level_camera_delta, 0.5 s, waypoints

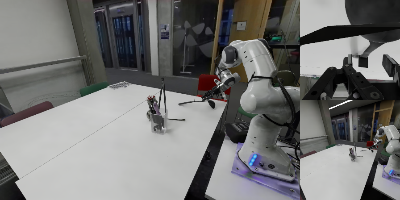R 470 573 1242, -73 66 21, -25 2 -97, 55. Camera 657, -2 41 91, 100 5 0

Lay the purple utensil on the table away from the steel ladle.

R399334396507452489499
